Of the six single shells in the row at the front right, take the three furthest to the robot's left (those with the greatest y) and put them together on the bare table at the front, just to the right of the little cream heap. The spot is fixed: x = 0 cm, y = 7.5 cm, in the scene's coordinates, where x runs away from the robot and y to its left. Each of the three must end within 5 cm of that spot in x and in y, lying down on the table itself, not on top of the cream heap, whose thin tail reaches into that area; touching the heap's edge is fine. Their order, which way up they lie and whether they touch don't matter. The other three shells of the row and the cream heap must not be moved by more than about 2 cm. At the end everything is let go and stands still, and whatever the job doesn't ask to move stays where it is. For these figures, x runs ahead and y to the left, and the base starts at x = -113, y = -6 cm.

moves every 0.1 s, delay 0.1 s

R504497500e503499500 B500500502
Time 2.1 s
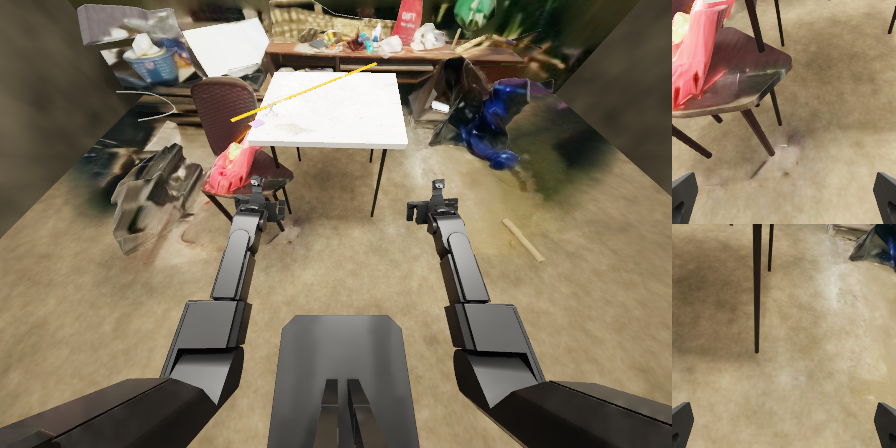C559 R575631349511553584599484497099e578606231 L439629352493554584599516498099e431606234

R512488501500503499500e511497502
R526474500500507498500e523493504
R533458499502508498500e536488505
R534447498502509498500e543483506
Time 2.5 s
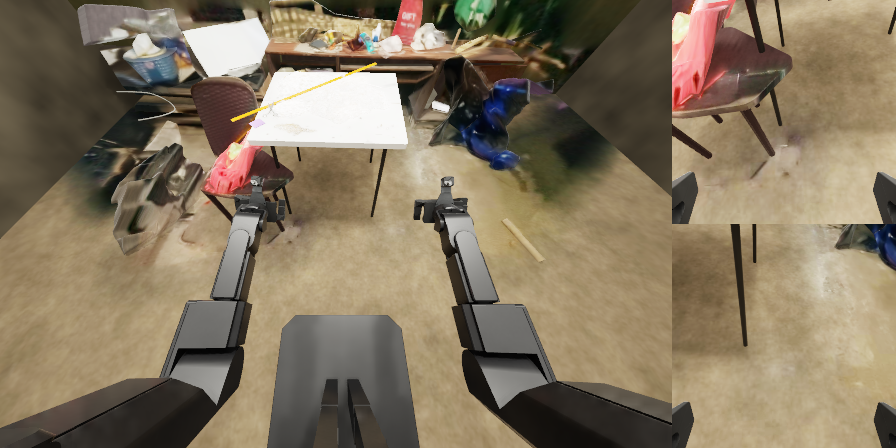C559 R584627347519556581598483489099e584604231 L439629352493554584599516498099e431606234

R530442494501509499500e548478508
R524439490501507502500e551473508
R516442484500506504500e551468507
R509448478498505505500e550464506
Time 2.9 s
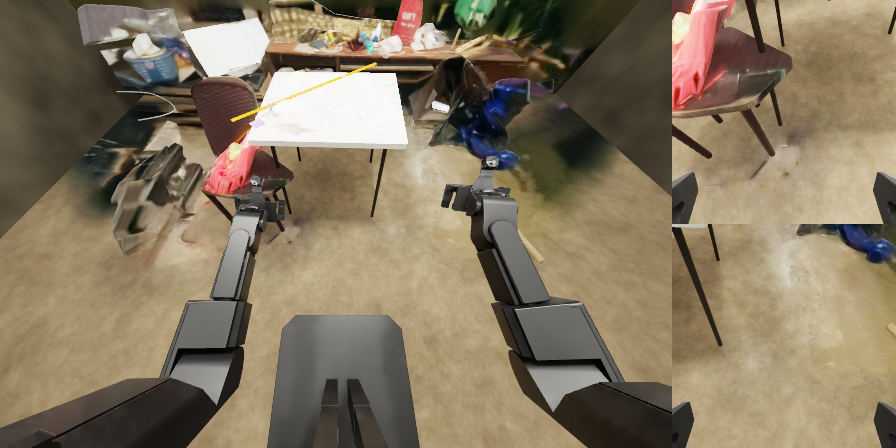C559 R600606340532561572594486470099e605593233 L439629352493554584599516498099e431606234

R499456473495502508500e547462506
R494463469493501509500e543460504
R491470468492499508500e538461503
R487477468492498508500e531464503
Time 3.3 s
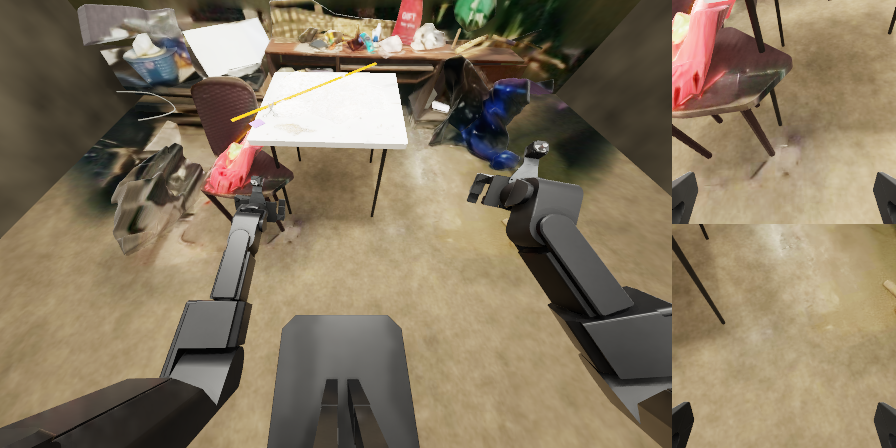C559 R601595328529572563593494465099e620581234 L439629352493554584599516498099e431606234

R488483470492499507500e524469502
R488488477494497505500e518476502
R491492487497497503500e510485502
R494496494e504493502
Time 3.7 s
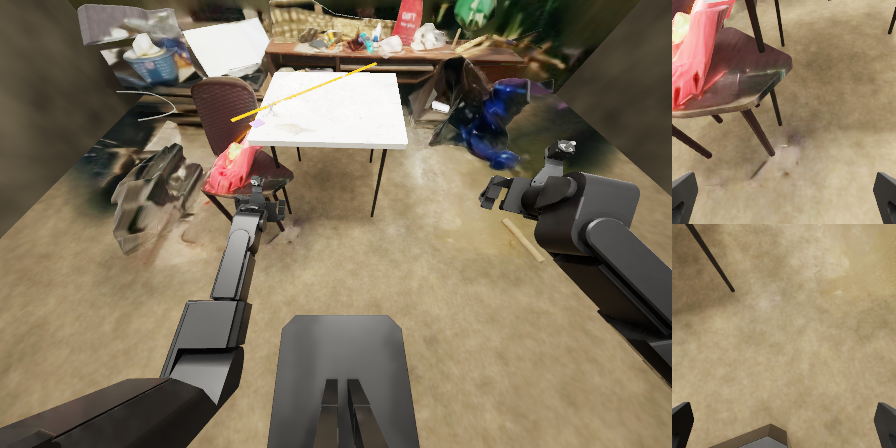C559 R598590317522581555594499465099e629570234 L439629352493554584599516498099e431606234

R496499499
R497499500
R497499500
R497499500
R497498500
R497499500
R497499500
R497499500
R497499500
R497499501
R497499501
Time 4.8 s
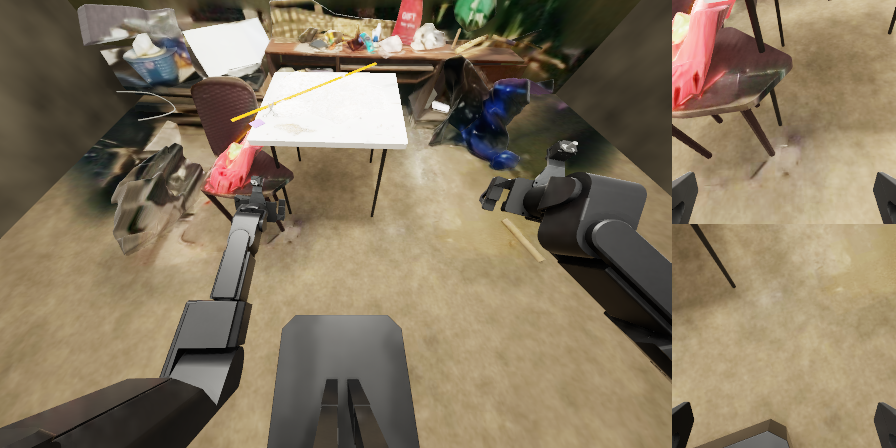C559 R597590316521582554594499465099e630569234 L439629352493554584599516498099e431606234

R498499500
hold
R498499500
hold
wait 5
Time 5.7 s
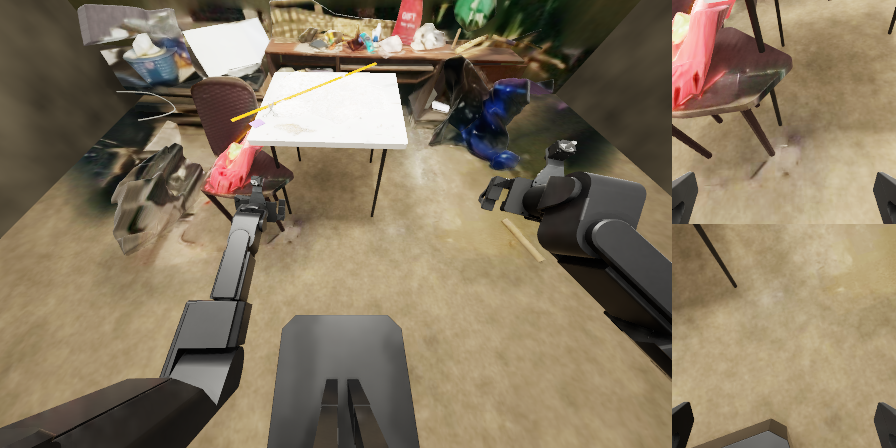C559 R597589316520582554594499466099e630568235 L439629352493554584599516498099e431606235

hold
B505499502
B510498504
B515497506
B518496507
B520496507
B520495507
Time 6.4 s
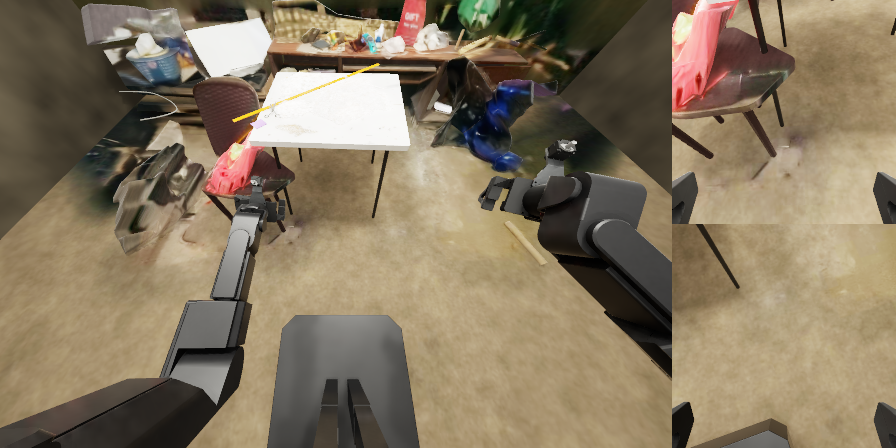C560 R602587314520582554594499467099e637566233 L444627348492554584599516499099e437604230

B520495507
B520495508
B520495508
B520495508
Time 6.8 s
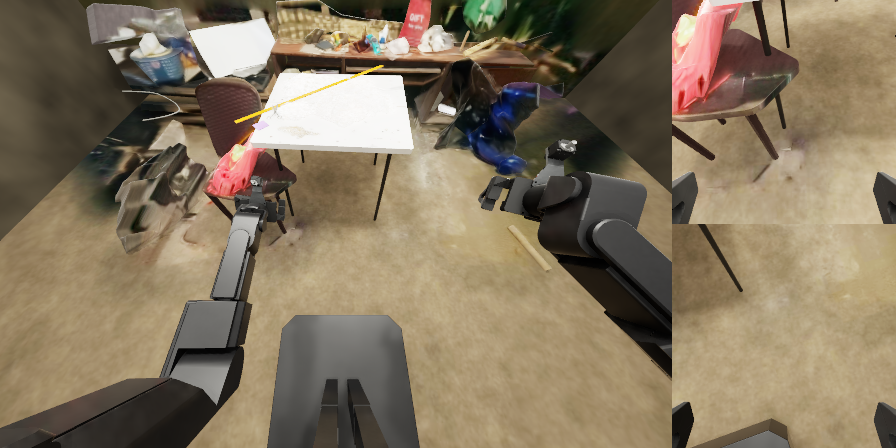C560 R593589317520582554594499467099e627568235 L436629351492554584599516499099e428606234

B520495507
B519495507
B519495507
B519495507
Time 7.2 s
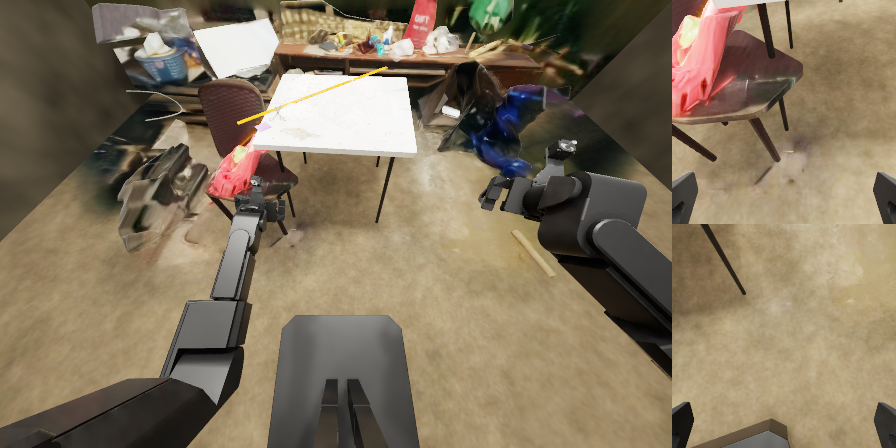C560 R600590317519582555595499468099e635569237 L442630349491554584599516501099e436607232

B519495507
B520495507
B520495507
B520495507
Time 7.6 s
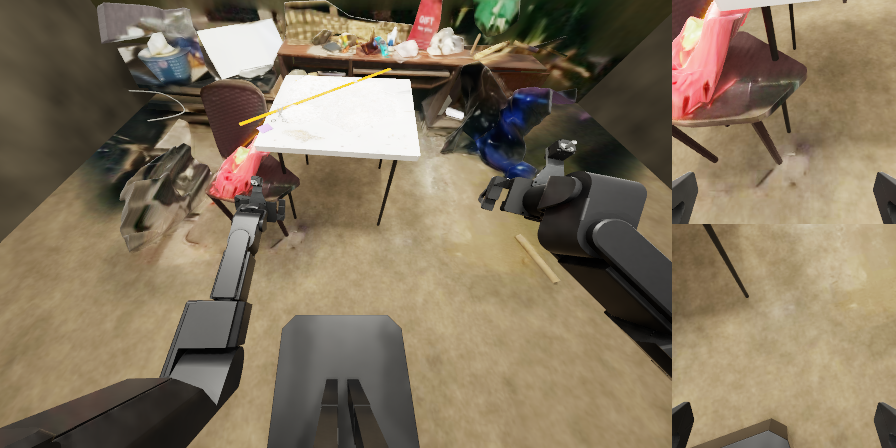C560 R600587315519582555595499468099e635566234 L442627347491554584599516500099e435604230

B520495508
B520495508
B520495508
B520495507
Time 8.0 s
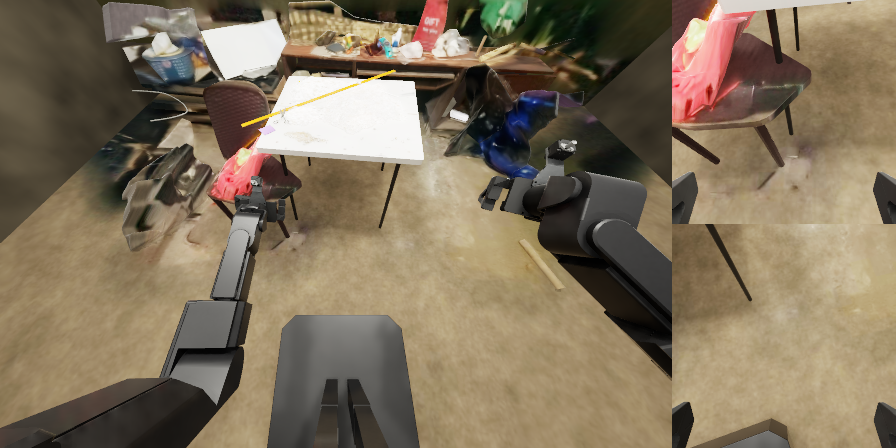C560 R597588310520582554594499467099e632567229 L440628344492554584599516499099e432605227

B519495507
B519495507
B519495507
B519495508
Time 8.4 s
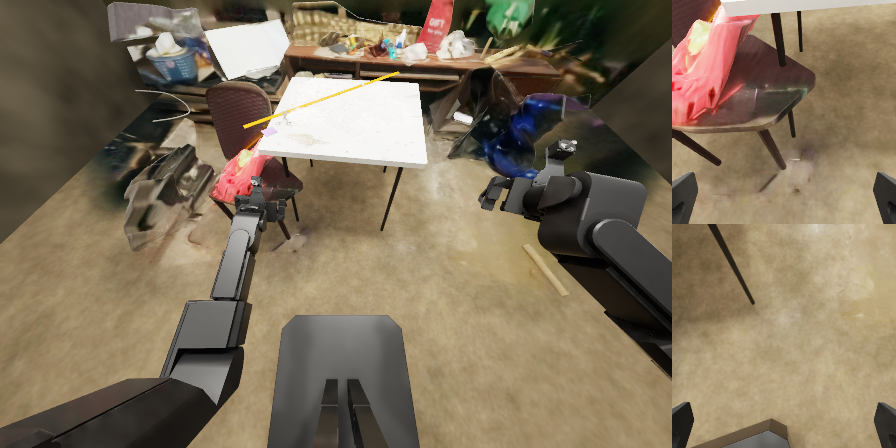C560 R595590315520582554594499467099e630569234 L438630349492554584599516499099e430607232

B520494507
B520494507
B520494507
B520495507
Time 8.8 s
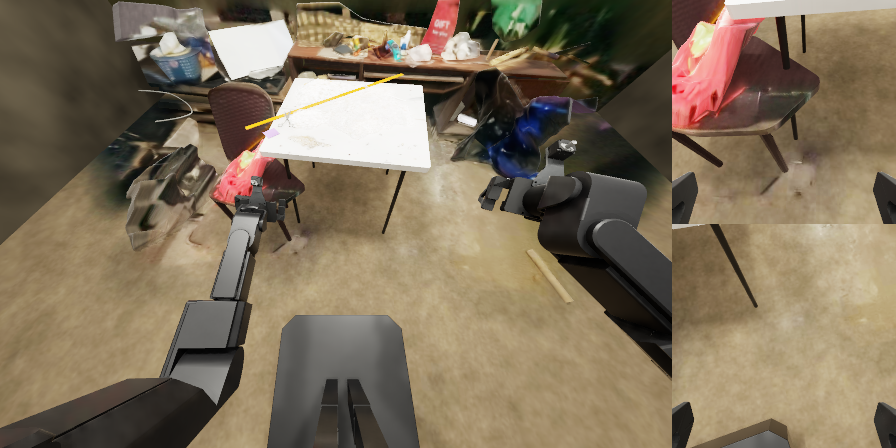C560 R598589317519582555595499468099e632568236 L440629350491554584599516500099e433606233

B520495508
B520495508
B520495508
B519495507
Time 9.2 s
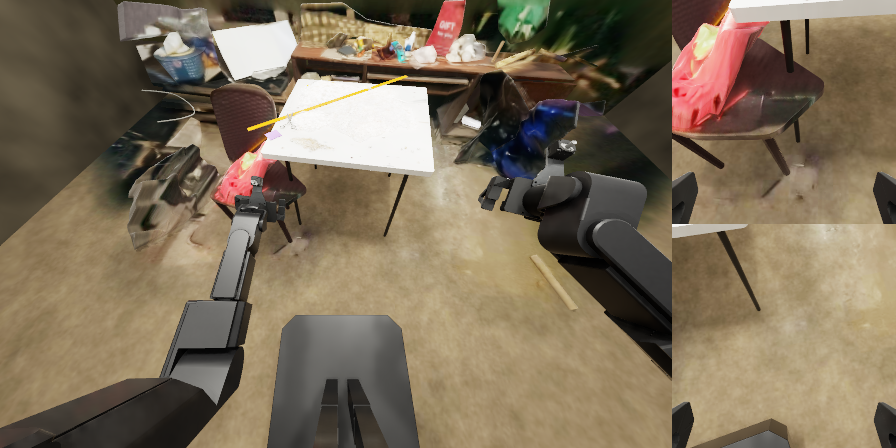C560 R598589319519582555595499468099e633568238 L440629351491554584599516500099e434606234

B519495507
B519495507
B519495507
B520495507
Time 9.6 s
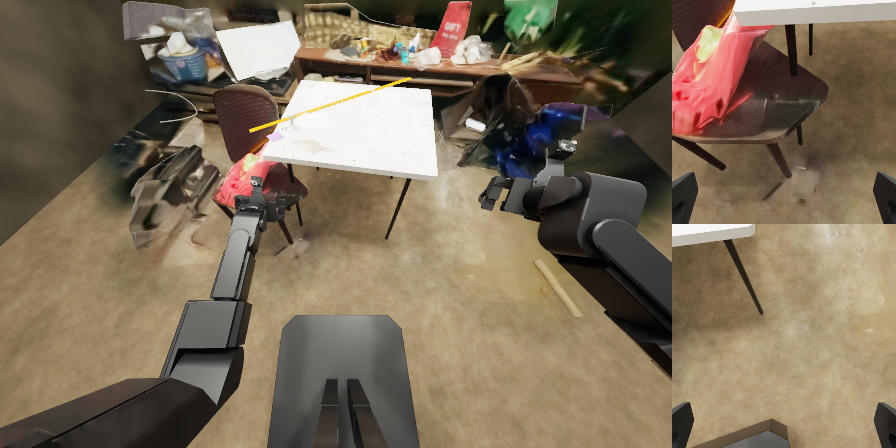C560 R600588315519582555595499468099e635567234 L442628348491554584599516500099e436604231

B520495507
B520495508
B520495508
B519495508
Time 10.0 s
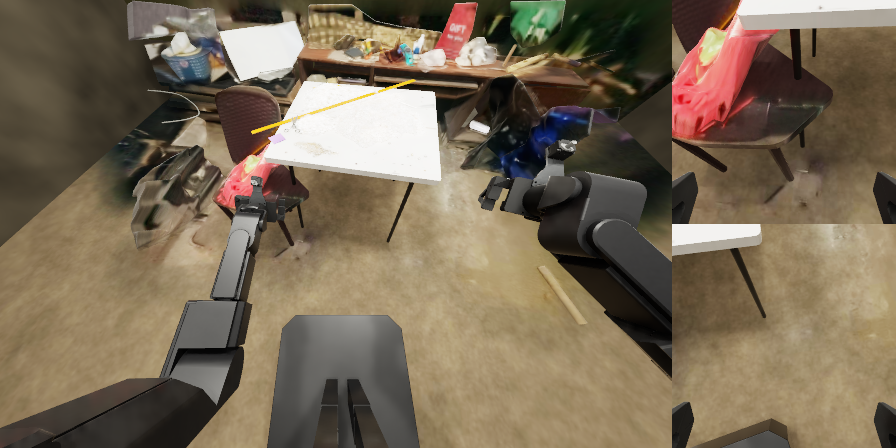C559 R600588315520582554594499467099e634567234 L443629350492554584599516499099e435605233

B519495508
B519495507
B519494507
B520494507
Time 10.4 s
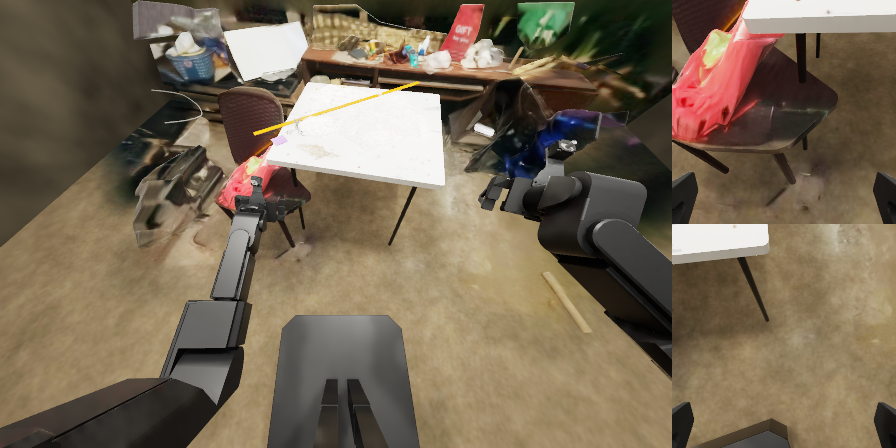C560 R599589319519582555595499468099e634568238 L441629352491554584599516500099e435606234

B520494507
B520495507
B520495507
B520495507
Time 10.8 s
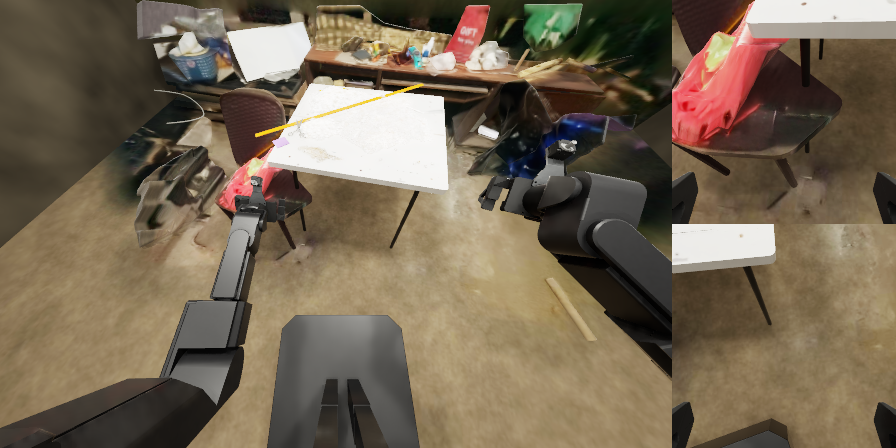C560 R596589317519582554595499467099e631568235 L438629350492554584599516500099e431606233

B519495508
B519495508
B519495508
B519495507
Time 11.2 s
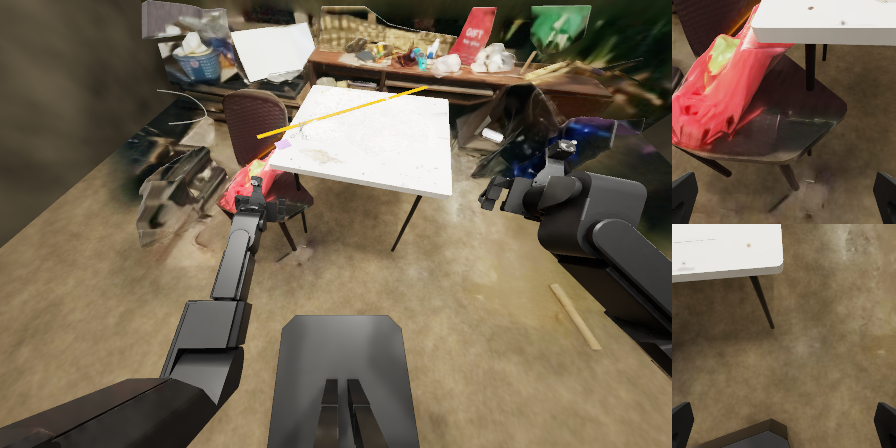C559 R599590320519582555595499468099e634569239 L441630352491554584599516501099e435607235

B520495507
B520495507
B520495507
B520495507
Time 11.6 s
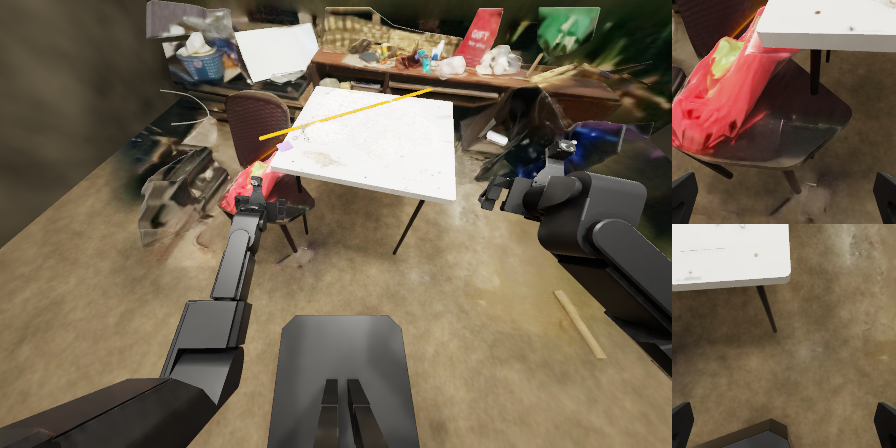C559 R599589314520582554594499466099e633568233 L441629349492554584599516499099e433605232

B519495507
B519495507
B519495508
B519495508
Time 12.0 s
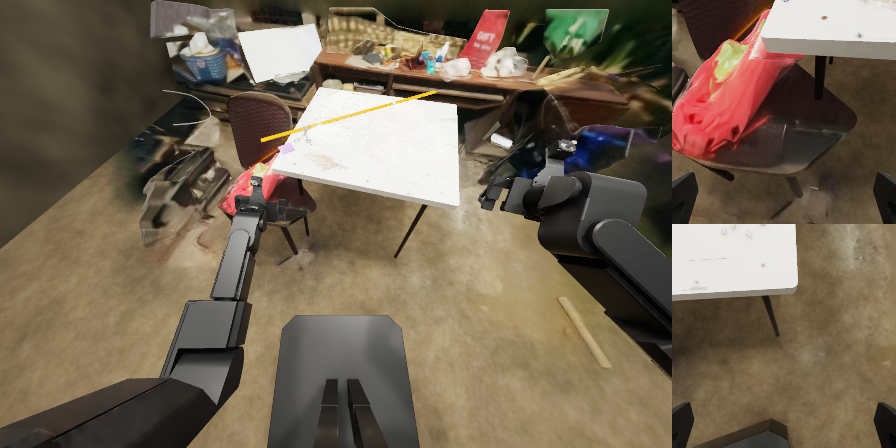C560 R598590318519582555595499468099e633569237 L440630350491554584599516500099e434606233

B520495507
B520495507
B520495507
B520495507
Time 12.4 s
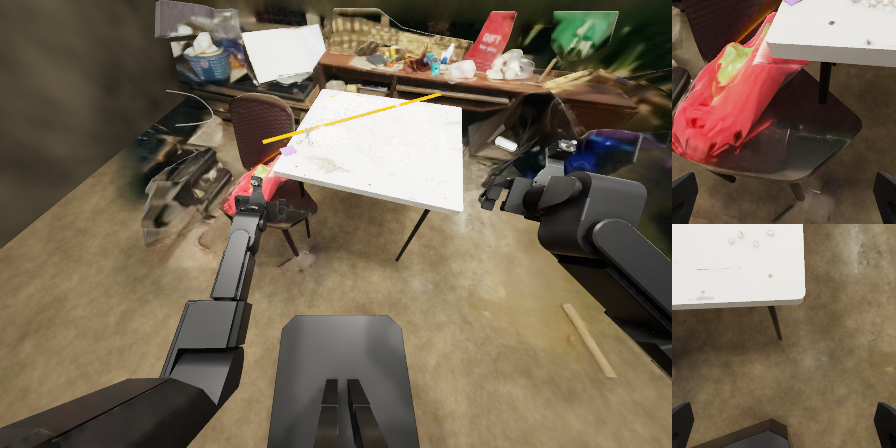C560 R594586320518582555595499469099e631565240 L436626350490554584599516501099e431602233

B519495508
B519495508
B519495507
B519496507
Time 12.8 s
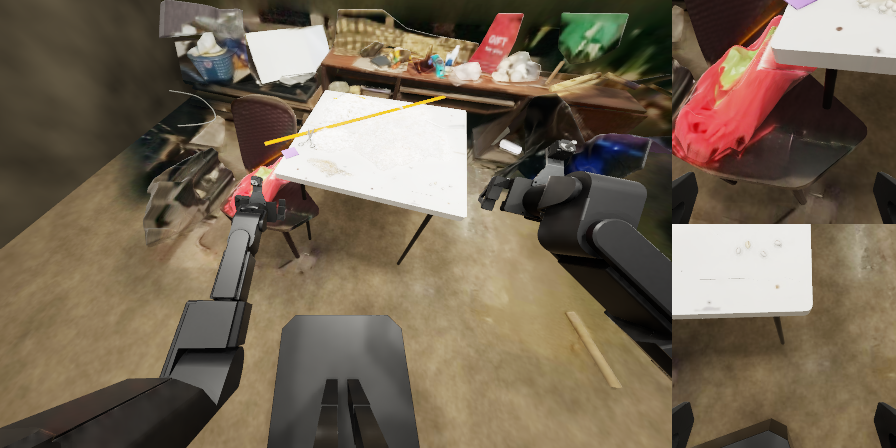C560 R601590315519582554595499467099e636569234 L443630348492554584599516500099e436606231

B520496507
B520496507
B520496507
B520496508
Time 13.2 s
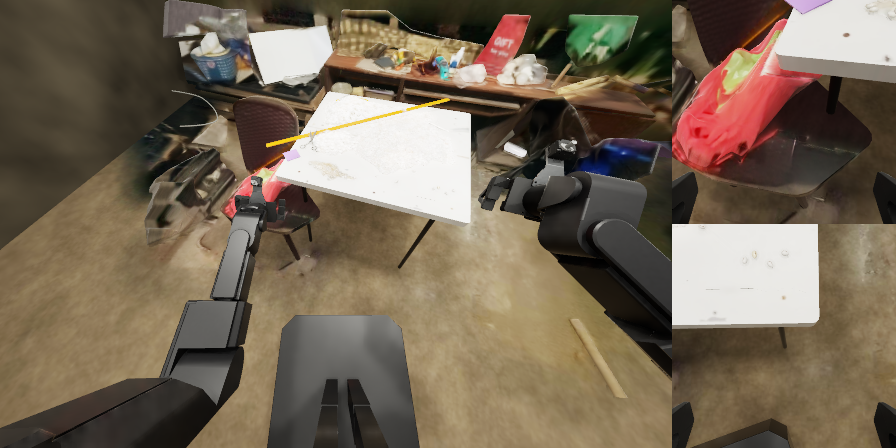C558 R598588317520582554594499466099e632567236 L441628352492554584599516499099e433605235

B520496508
B520497507
B520497507
B520497507
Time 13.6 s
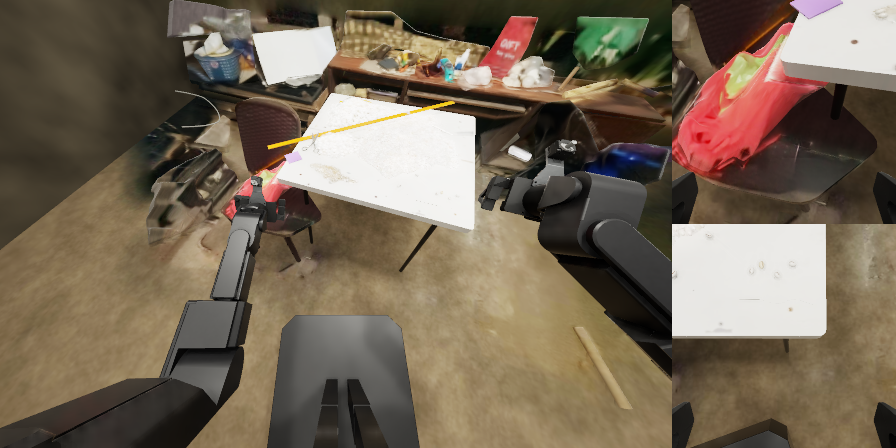C560 R598594316519582555595499468099e633573235 L440634349491554584599516500099e434611231

B520497507
B520497508
B520497508
B520497508
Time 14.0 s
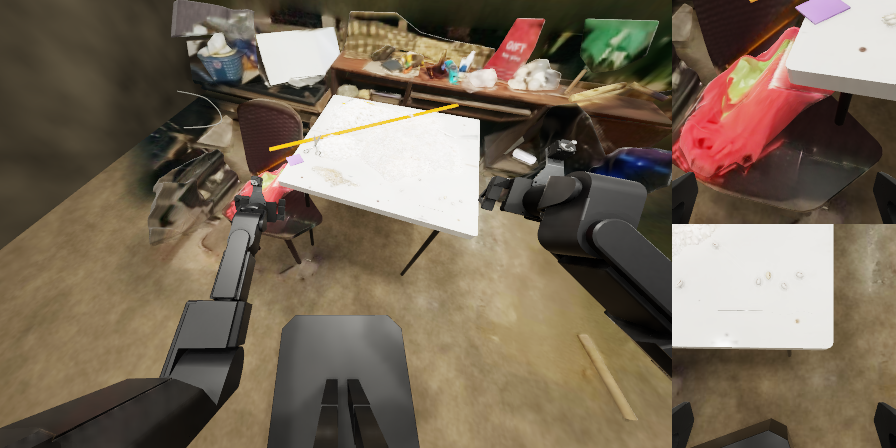C560 R598586317520582554594499467099e632565236 L440626351492554584599516499099e433602233

B520497507
B520497507
B520497507
B520497507
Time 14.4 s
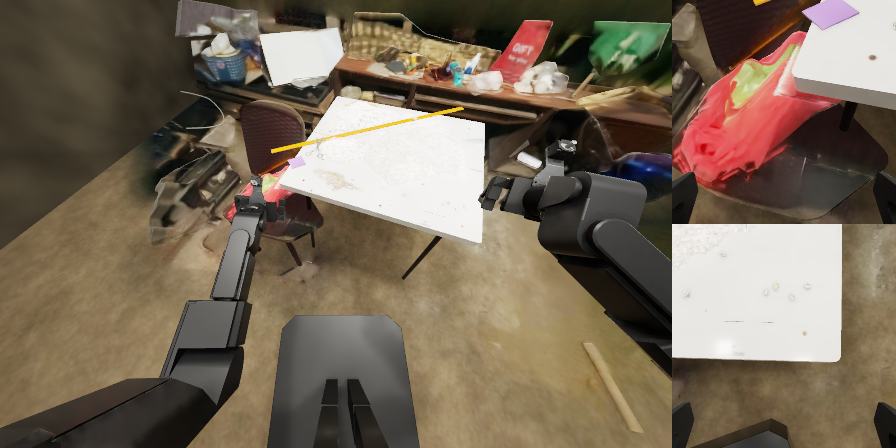C559 R597590319519582555595499468099e632569238 L439630351491554584599516500099e432606234

B520497508
B520497508
B520497507
B520497507
